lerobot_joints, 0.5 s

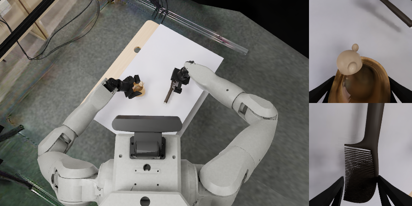R joints -57 -42 87 81 39 28 48, 607 -152 77, 11 22 -97, 26 93 25, 54. L joints 19 37 -43 -87 11 25 43, 558 83 68, 22 -66 -72, -94 -33 2, 76. Camera -12 -21 1445, 33 0 -94, 1 -100 0
{"right_j1.pos": -57.2, "right_j2.pos": -41.9, "right_j3.pos": 87.0, "right_j4.pos": 80.7, "right_j5.pos": 38.6, "right_j6.pos": 27.8, "right_j7.pos": 48.4, "right_grip.pos": 60, "left_j1.pos": 19.3, "left_j2.pos": 37.2, "left_j3.pos": -43.3, "left_j4.pos": -86.7, "left_j5.pos": 11.5, "left_j6.pos": 25.1, "left_j7.pos": 42.9, "left_grip.pos": 84}

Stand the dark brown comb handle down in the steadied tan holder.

{"right_j1.pos": -57.3, "right_j2.pos": -45.8, "right_j3.pos": 87.2, "right_j4.pos": 86.0, "right_j5.pos": 46.6, "right_j6.pos": 27.9, "right_j7.pos": 40.6, "right_grip.pos": 46, "left_j1.pos": 26.5, "left_j2.pos": 38.2, "left_j3.pos": -51.1, "left_j4.pos": -83.7, "left_j5.pos": 6.7, "left_j6.pos": 11.6, "left_j7.pos": 58.6, "left_grip.pos": 38}
